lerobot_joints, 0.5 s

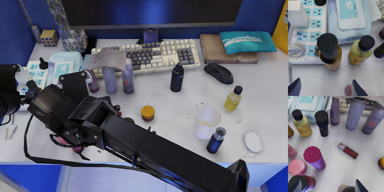R joints 64 133 138 -58 35 36, 336 165 208, 71 18 -68, 27 -96 3, 62. L joints 12 82 60 -20 5 6, 407 374 152, 71 4 -70, 7 -100 0, 61. Camera 5 -2 710, 60 3 -80, 4 -100 -1
{"right_j1.pos": 63.5, "right_j2.pos": 132.6, "right_j3.pos": 137.8, "right_j4.pos": -57.8, "right_j5.pos": 35.3, "right_j6.pos": 35.8, "right_grip.pos": 71, "left_j1.pos": 12.3, "left_j2.pos": 82.5, "left_j3.pos": 60.3, "left_j4.pos": -19.9, "left_j5.pos": 4.8, "left_j6.pos": 6.5, "left_grip.pos": 69}

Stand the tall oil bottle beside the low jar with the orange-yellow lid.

{"right_j1.pos": 63.5, "right_j2.pos": 132.6, "right_j3.pos": 137.8, "right_j4.pos": -57.6, "right_j5.pos": 35.1, "right_j6.pos": 35.7, "right_grip.pos": 71, "left_j1.pos": 11.6, "left_j2.pos": 88.9, "left_j3.pos": 61.2, "left_j4.pos": -14.4, "left_j5.pos": 4.6, "left_j6.pos": 6.0, "left_grip.pos": 69}
